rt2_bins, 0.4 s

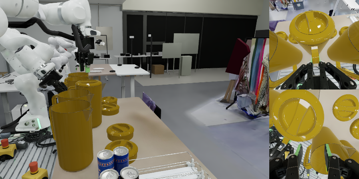R 342 32 348, 0 1 -100, 57 -82 -1, 44. L 248 97 192, 64 -1 -77, -3 -100 -1, 20. Camera 352 -964 503, 24 93 -26, 97 -25 0

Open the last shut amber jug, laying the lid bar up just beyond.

0 99 159 119 128 128 45 126 83 131 126 127 128 122 255
